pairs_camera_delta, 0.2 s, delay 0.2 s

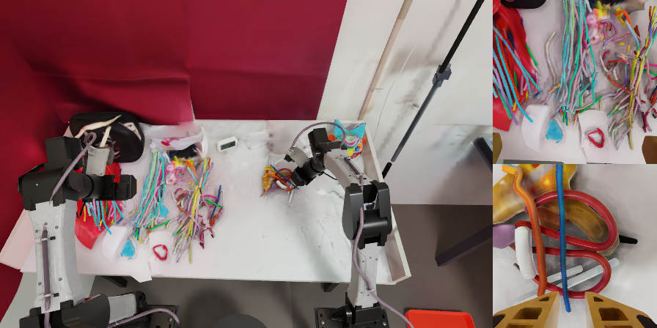R 184 52 1077, -36 37 86, 68 -53 51, 16. L -357 61 782, 4 9 100, 100 -2 -4, 94. Camera 981, -2 -56 -83

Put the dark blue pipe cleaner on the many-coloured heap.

R: position x=-14 y=+9 z=+22 rotation rx=-0.6 ry=-0.5 rz=-0.9 grip=+1 | L: position x=+0 y=+0 z=+0
